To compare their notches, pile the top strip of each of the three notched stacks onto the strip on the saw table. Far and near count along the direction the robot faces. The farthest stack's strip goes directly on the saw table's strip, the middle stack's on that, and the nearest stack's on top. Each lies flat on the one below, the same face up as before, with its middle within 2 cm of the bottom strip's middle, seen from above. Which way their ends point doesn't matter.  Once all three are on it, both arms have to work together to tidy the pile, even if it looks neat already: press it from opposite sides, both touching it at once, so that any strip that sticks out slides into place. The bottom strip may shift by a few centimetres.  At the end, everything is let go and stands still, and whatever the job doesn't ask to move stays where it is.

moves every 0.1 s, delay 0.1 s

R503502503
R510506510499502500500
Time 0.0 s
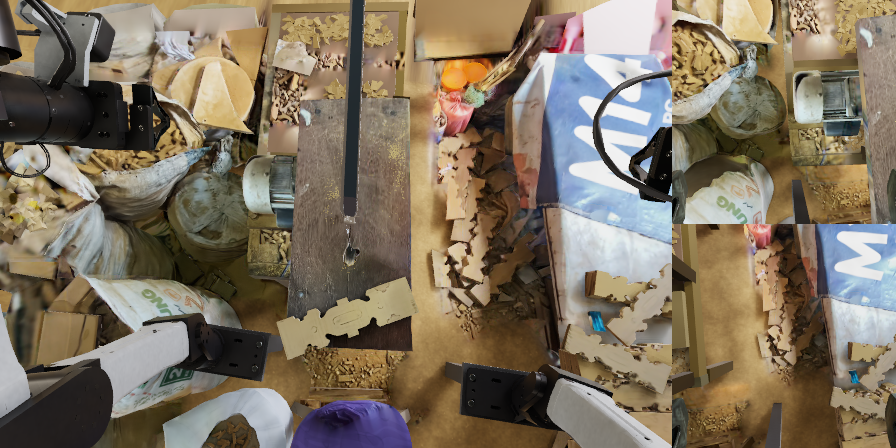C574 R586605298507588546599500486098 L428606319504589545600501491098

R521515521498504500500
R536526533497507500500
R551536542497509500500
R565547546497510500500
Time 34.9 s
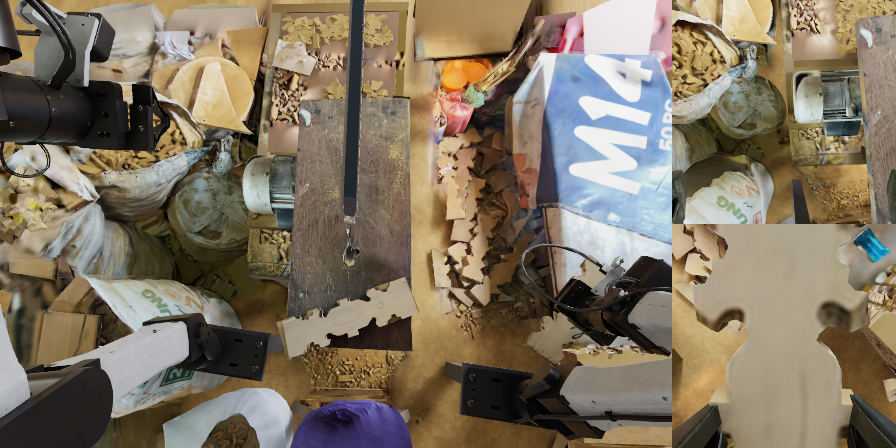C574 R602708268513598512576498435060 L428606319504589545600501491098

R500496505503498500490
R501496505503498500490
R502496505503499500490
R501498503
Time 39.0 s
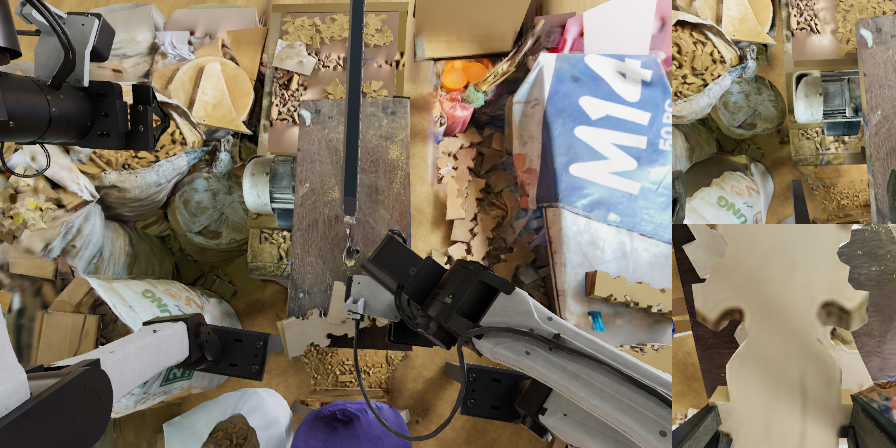C574 R512666265482598501507501600060 L428606319504589545600501491098

R454499495500475502490
R465500496500481502490
R472504497500483502490
R475506497500485502490
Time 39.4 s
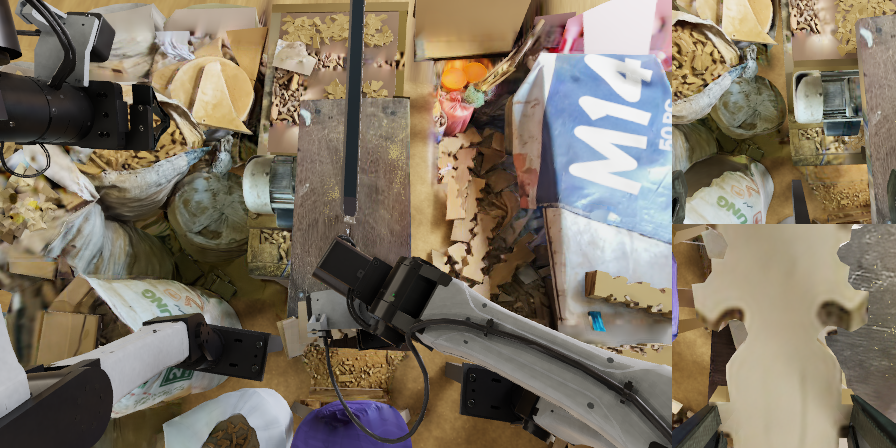C574 R500666263482598496483501599060 L428606319504589545600501491098

R475508497500486501490
R480506498500490502490
R483506500500492502490
R486507501500494502490
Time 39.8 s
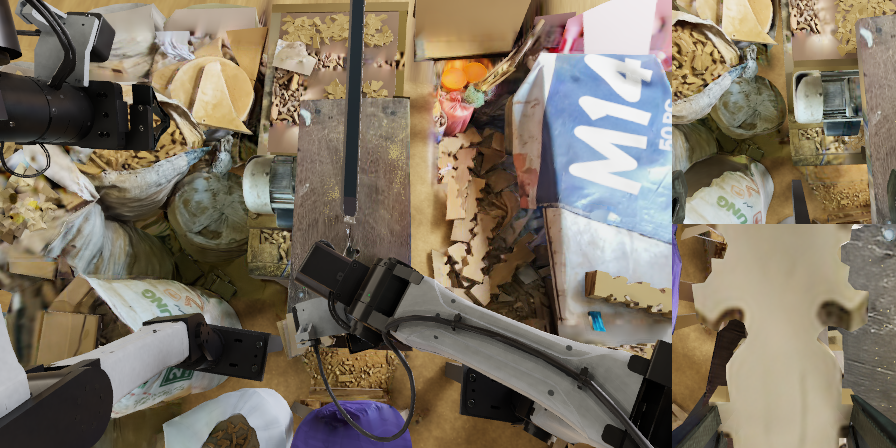C574 R496668262483598494473501596060 L428606319504589545600501491098

R487509500499495502490
R488508499499496502490
R489508499499497502490
R491510499
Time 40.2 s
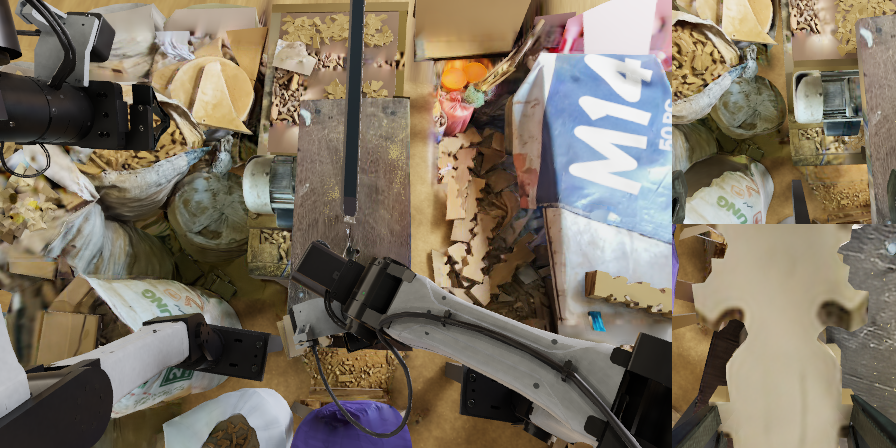C574 R494670263482598494469500595060 L428606319504589545600501491098

R493510498
R495510498
R496509497
R498509496
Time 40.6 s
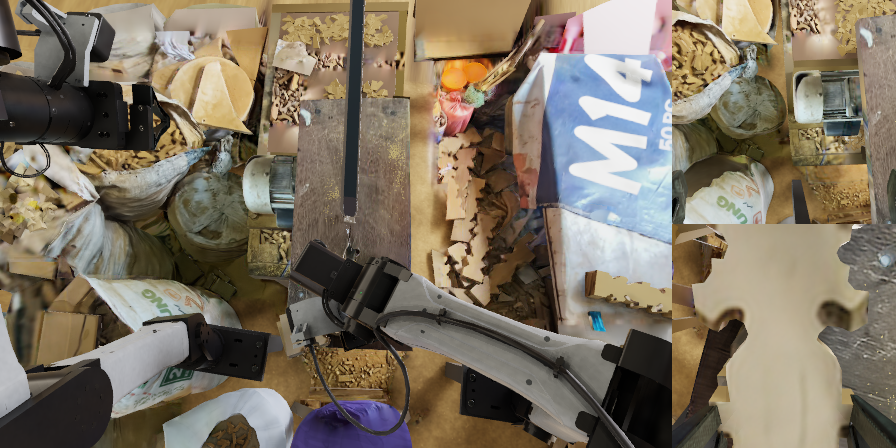C574 R493671263481598494469499595060 L428606319504589545600501491098

R499509496
R499509495
R499508496
R499508496
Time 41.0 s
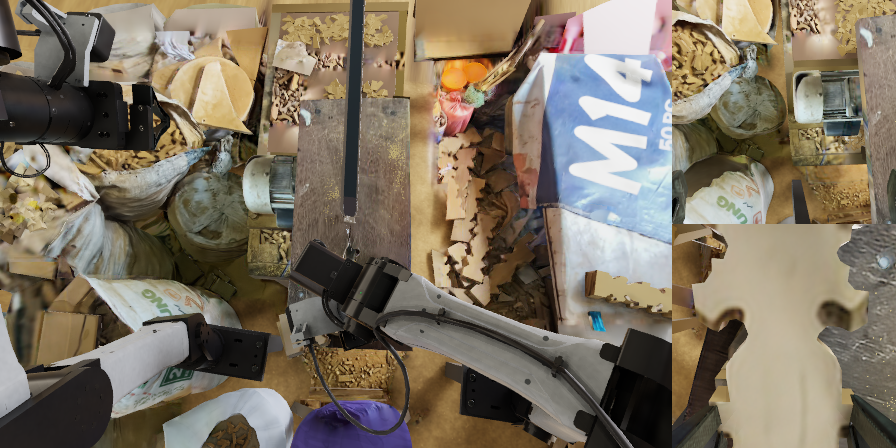C574 R492671263481598494468499595060 L428606319504589545600501491098

R499507496
R499504497
R499501499
hold
